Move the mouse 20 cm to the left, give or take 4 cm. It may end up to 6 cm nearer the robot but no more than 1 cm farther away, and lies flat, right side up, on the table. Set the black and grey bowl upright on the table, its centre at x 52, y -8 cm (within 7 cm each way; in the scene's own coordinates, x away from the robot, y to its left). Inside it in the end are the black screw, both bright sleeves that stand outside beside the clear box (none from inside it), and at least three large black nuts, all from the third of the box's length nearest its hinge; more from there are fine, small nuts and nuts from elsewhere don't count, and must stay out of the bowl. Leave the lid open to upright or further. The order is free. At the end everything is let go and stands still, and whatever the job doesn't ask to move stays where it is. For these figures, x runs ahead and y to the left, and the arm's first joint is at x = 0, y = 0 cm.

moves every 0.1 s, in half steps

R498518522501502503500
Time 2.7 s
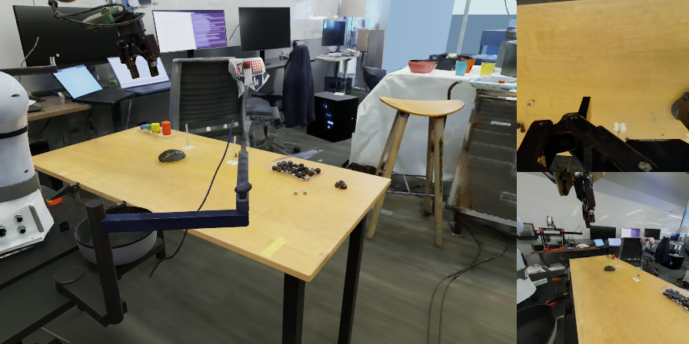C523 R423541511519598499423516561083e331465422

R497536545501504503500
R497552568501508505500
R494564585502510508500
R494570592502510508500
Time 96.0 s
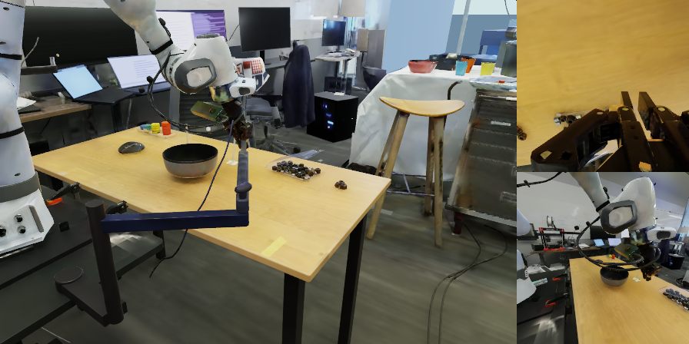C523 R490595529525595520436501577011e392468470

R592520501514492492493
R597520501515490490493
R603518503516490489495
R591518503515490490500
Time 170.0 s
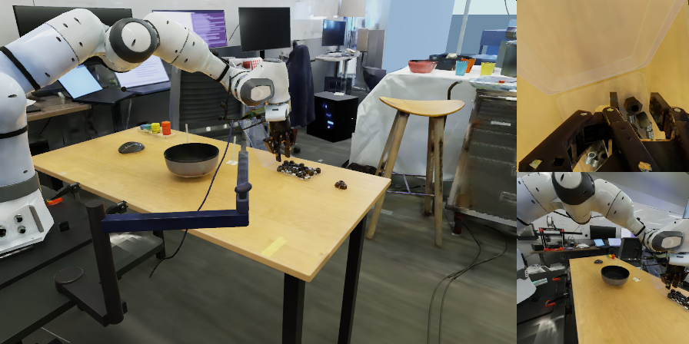C523 R523618566513598513580482558034e414518502

R505516503
R504516505
R504516505
R504516505
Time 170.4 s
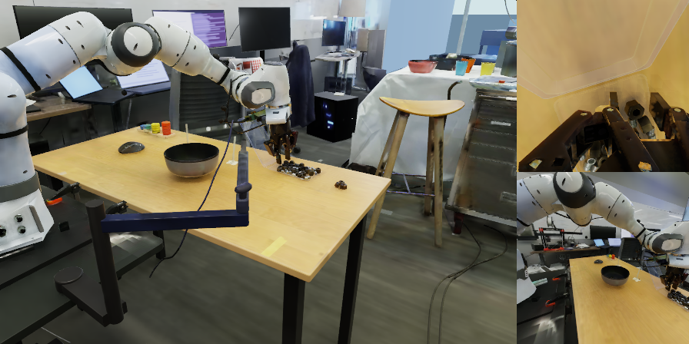C523 R523620566512598513580482558034e415520502

R503512502
R503506502
hold
hold
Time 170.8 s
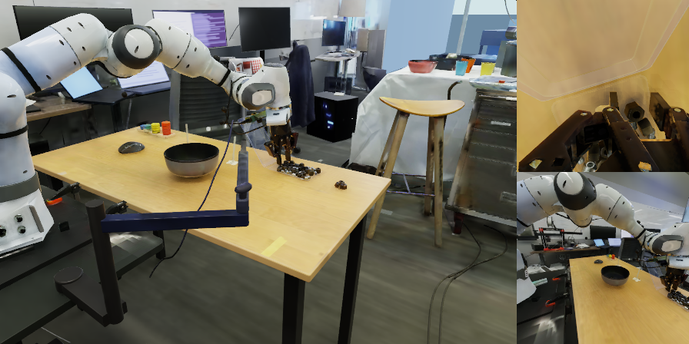C523 R523621566513598513580482558034e415521502

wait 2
R504502498
R507502492
R508502491
R509502489
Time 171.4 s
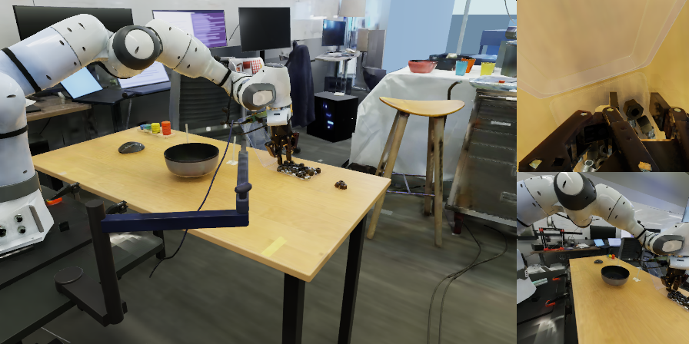C523 R524621566513598513580482557034e415522502

R505502491
R503502495
R499502497498498499466
R498502499498498499466
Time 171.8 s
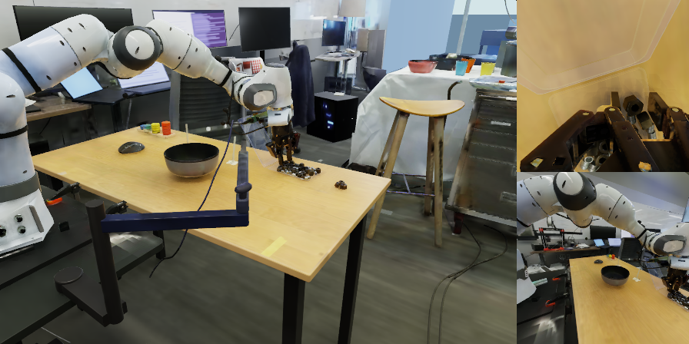C523 R525621565513598513580482557027e416522501

R498502499498498499469
R498502499498498499478
R498502499498498499481
R498502499498498499481
R498502499498498499481
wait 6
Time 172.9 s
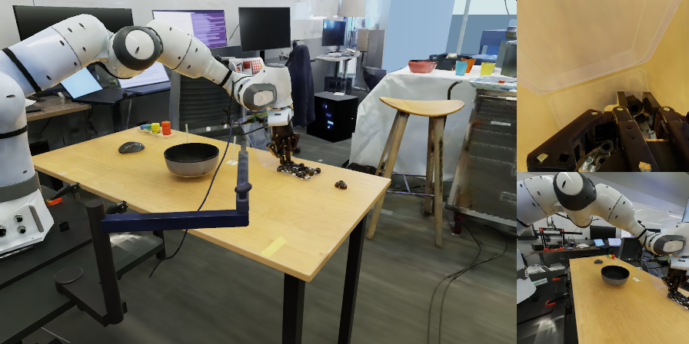C523 R525621565513598513580482557019e416522501

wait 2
R500502496
R500502496
R502502497
R502502497
R502502497
R500494496
R499488495
R497472494
R493456491
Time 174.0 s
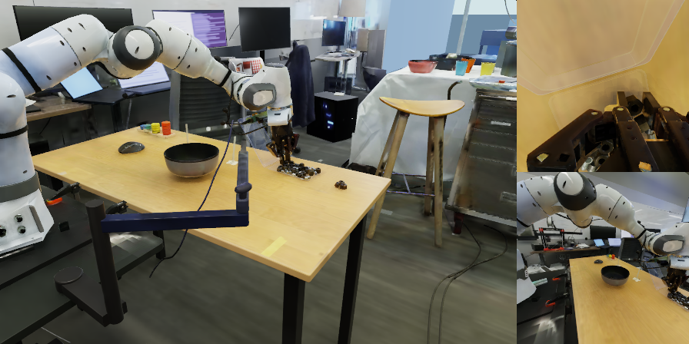C523 R525621565513598512579482558019e415521502

R489420487
R482384483
R465364468
R447360457
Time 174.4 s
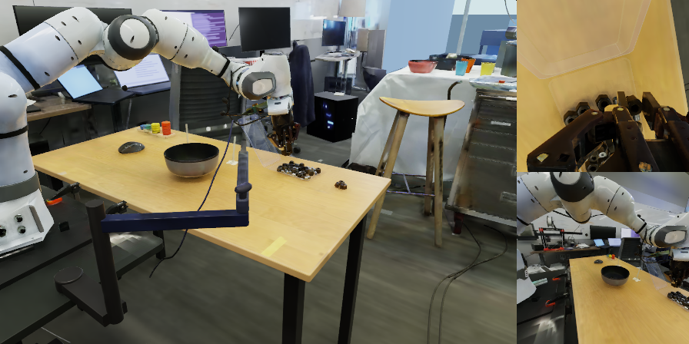C523 R526610564516598512579480558019e413514501

R422386440498488508490
R403416429494478510490
R407446433493476512490
R400466434494476510490
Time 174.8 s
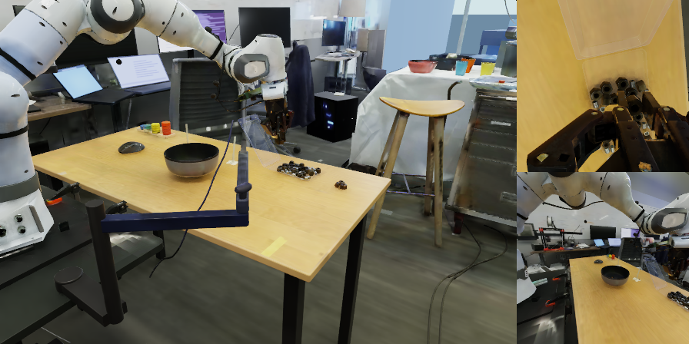C523 R518599557512599511574483565019e407499499

R396476436493474508490
R406480447494478506490
R401478455495478504490
R396476460498476503490
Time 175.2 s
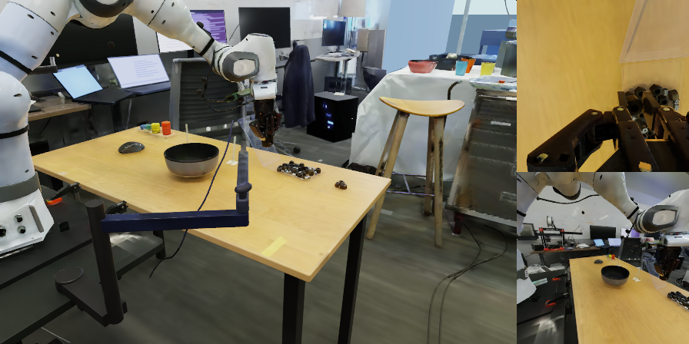C523 R507599550508599508567489574019e402490496

R397474462498478503490
R391474468499478502490
R386472472499478502490
R381474476497478501490
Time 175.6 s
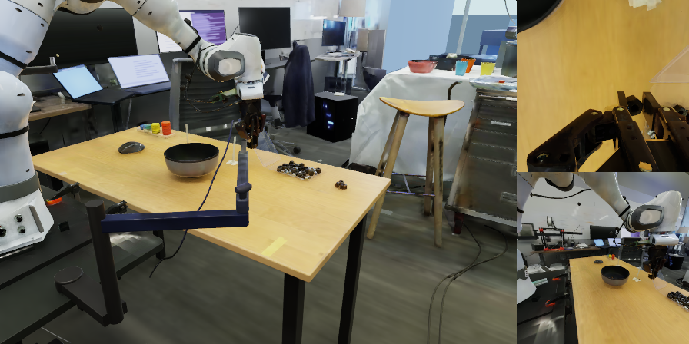C523 R493600546505600505559493581019e395482493

R408474483500484500490
R409474486500484500490
R408474487500484500490
R399476487500482500490
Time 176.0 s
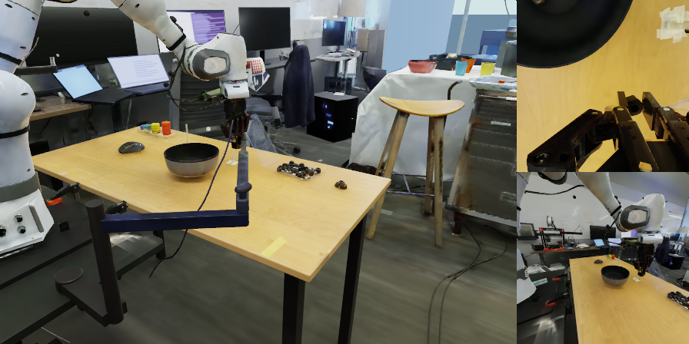C523 R481599545503600503552495585019e389476490

R417476491501486498490
R413474490501484498490
R408474490500484500490
R399474489500482500490
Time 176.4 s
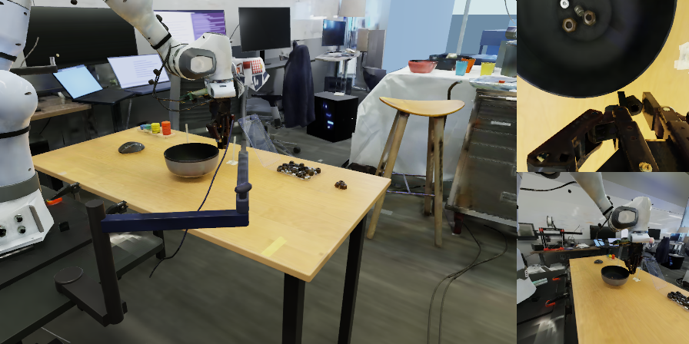C523 R469599544502600501546498589019e384471487

R421474493503486499490
R416474492503486499490
R412476492503486499490
R402478493500484500490
